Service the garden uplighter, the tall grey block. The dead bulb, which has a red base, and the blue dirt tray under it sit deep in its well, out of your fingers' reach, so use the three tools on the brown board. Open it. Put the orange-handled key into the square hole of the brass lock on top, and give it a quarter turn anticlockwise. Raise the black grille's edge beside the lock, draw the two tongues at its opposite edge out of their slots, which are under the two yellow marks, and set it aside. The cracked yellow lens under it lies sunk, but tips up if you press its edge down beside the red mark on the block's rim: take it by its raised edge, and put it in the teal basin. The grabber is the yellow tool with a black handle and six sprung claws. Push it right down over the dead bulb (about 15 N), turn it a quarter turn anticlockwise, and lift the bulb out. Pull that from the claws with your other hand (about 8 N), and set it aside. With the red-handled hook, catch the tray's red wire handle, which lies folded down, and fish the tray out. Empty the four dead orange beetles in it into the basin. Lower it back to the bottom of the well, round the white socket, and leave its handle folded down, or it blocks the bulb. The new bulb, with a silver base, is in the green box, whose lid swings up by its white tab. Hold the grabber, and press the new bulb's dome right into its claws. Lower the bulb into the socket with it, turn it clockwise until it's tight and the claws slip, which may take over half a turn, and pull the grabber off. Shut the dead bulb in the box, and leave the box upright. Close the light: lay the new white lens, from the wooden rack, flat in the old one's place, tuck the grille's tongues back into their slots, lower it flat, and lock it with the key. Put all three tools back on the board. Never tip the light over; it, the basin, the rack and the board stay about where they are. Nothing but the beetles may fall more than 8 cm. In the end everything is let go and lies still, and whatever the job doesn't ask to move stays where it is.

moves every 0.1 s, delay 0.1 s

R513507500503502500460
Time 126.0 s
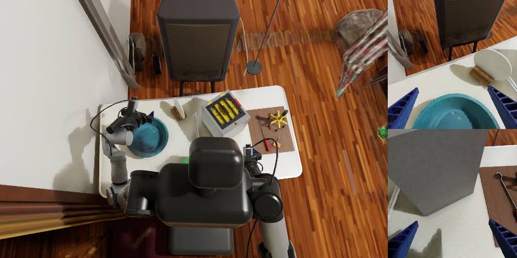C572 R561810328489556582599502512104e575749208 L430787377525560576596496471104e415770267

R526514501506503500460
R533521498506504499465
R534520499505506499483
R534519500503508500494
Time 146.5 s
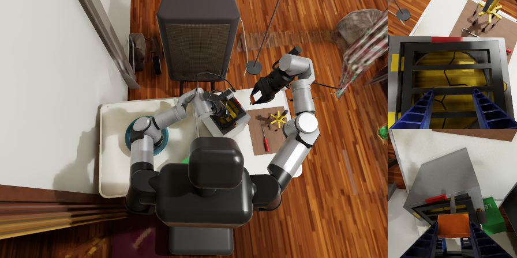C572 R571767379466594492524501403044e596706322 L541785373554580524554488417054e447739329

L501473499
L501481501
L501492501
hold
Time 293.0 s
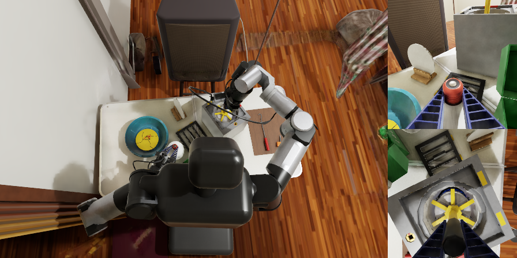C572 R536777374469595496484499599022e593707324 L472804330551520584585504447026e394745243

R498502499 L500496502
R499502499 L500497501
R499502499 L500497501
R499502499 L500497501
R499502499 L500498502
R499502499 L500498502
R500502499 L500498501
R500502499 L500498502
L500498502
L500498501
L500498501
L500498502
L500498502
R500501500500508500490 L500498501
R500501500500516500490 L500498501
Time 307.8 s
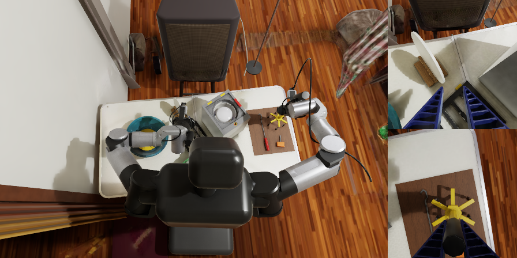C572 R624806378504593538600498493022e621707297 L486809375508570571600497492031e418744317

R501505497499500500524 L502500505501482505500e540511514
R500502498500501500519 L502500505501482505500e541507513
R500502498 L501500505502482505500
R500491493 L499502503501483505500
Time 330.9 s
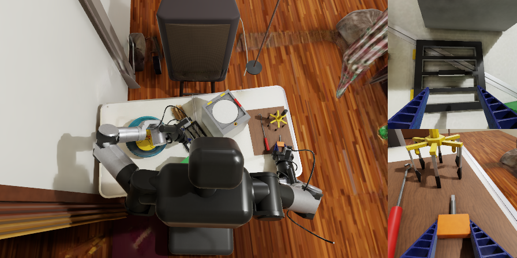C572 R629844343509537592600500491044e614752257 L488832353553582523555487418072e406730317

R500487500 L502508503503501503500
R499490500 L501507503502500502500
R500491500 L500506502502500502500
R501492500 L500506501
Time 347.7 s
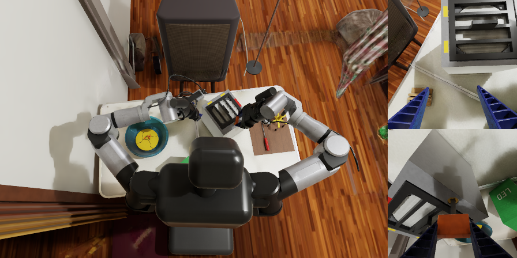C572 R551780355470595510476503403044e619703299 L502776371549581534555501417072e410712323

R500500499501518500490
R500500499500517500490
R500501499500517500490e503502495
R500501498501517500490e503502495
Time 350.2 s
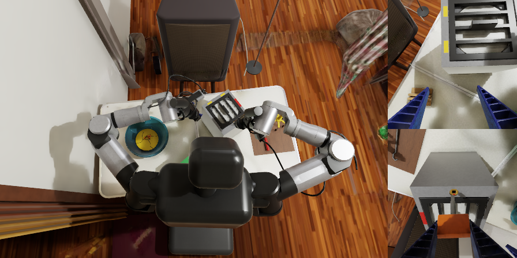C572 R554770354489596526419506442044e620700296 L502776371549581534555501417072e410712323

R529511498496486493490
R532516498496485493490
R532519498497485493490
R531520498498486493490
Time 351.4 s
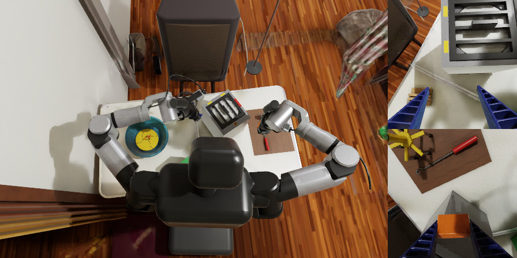C572 R584788351505599517467517407044e624701289 L502776371549581534555501417072e410712323

R524519499500486493490
R529524497500485491490e503510495
R527523498501485491490e503510495
R523523497501486491490
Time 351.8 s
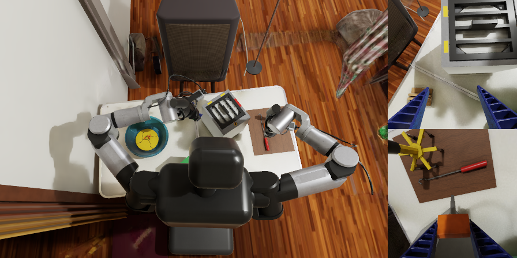C572 R594796351512597519489520403044e625703287 L502776371549581534555501417072e410712323

R523522497501486491490
R521522495501485491490
R522522496502485490490
R521521494502486490490
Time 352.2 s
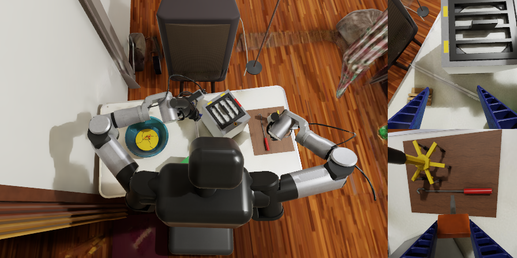C572 R605806350523594527517523404044e626706285 L502776371549581534555501417072e410712323

R520521493502486490490
R520521493503486490490
R519521492503486490490
R519521491503487490490
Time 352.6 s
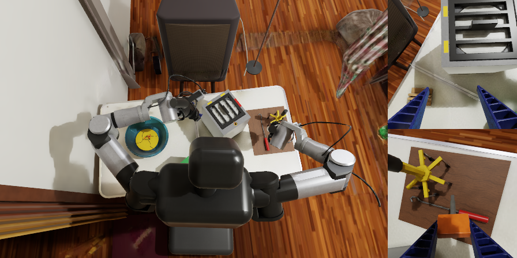C572 R614813348531588537540523411044e626708282 L502776371549581534555501417072e410712323

R518520491504487490490
R517521490504487489490
R516521489504487489490
R516521490505488489490
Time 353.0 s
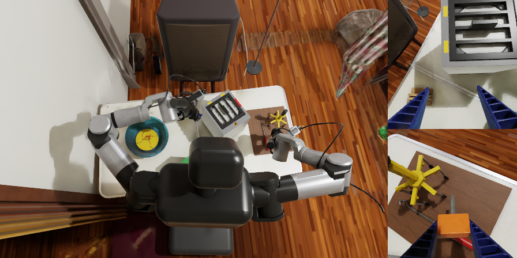C572 R621821346536579550561520424044e627713279 L502776371549581534555501417072e410712323

R517520490506489489490
R517520488506490489490
R518520488506490488490
R516520489507490488490
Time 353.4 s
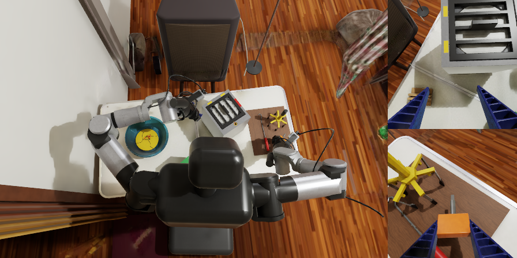C572 R628828343539566564577515438044e627722275 L502776371549581534555501417072e410712323

R515519490507490488490e496530482
R514519490508491488490e494532481
R514517492509491488490
R510517493509491488490
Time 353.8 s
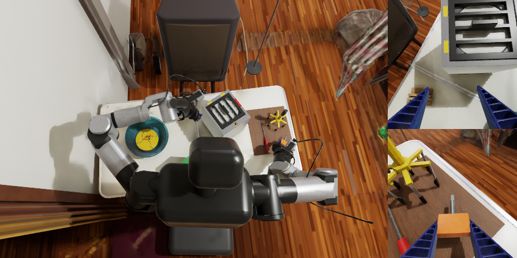C572 R631834341538552576586509450044e624733270 L502776371549581534555501417072e410712323

R509516494510492488490
R506516495506495492490
R506515496502498495490
R503513500
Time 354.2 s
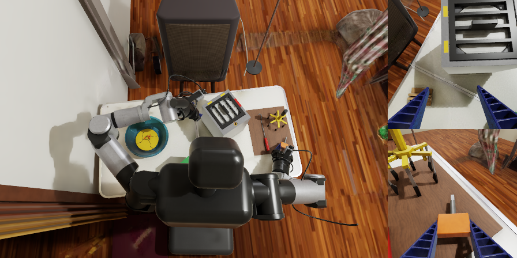C572 R634841340536539585592501460044e619745267 L502776371549581534555501417072e410712323

R501513500
R500507501501500500514
R500501501500500500512
R500500500500500500509
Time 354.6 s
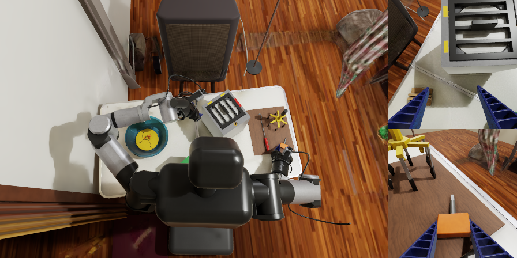C572 R634844339537538585592500460049e616749267 L502776371549581534555501417072e410712323

hold
hold
hold
R496492493
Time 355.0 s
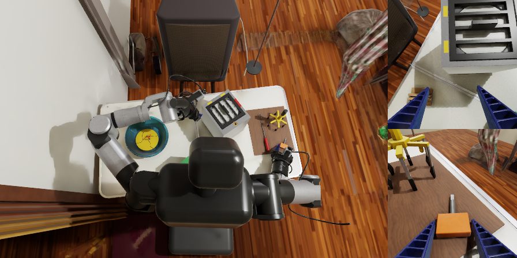C572 R634844339537538585592500460054e617749266 L502776371549581534555501417072e410712323

R494484486
R494482481
R493482481
R492482481
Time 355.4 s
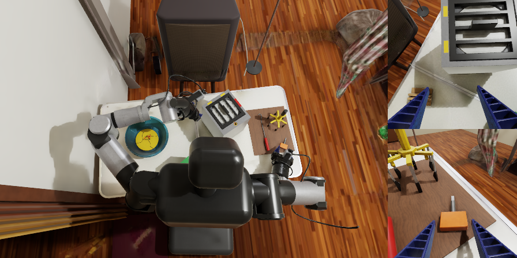C572 R632838334537537585592500460054e620744264 L502776371549581534555501417072e410712323

R492481481
R496489489
R499498496
hold
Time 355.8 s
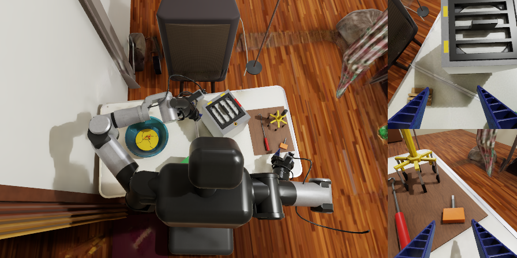C572 R629832329537537585592501460054e622739262 L502776371549581534555501417072e410712323

hold
hold
hold
hold
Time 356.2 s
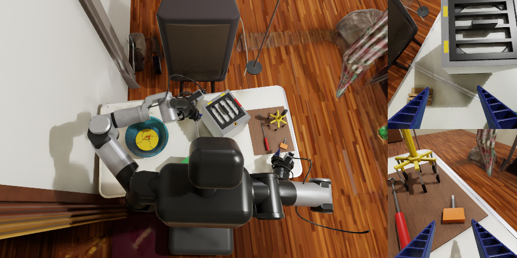C572 R629832329537537585592501460054e622739262 L502776371549581534555501417072e410712323

hold
hold
hold
hold
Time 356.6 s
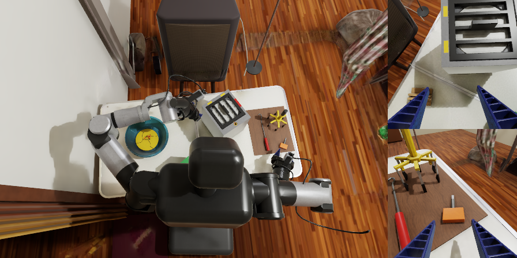C572 R630832329537538585592501460054e622739262 L502776371549581534555501417072e410712323

hold
hold
hold
hold
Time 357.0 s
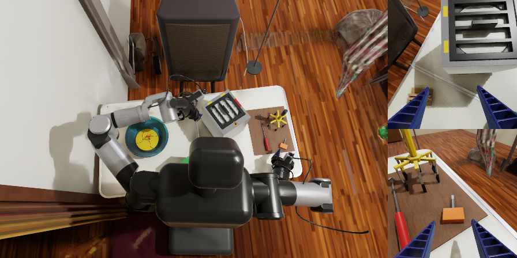C572 R630832329537538585592501460054e622739262 L502776371549581534555501417072e410712323

done
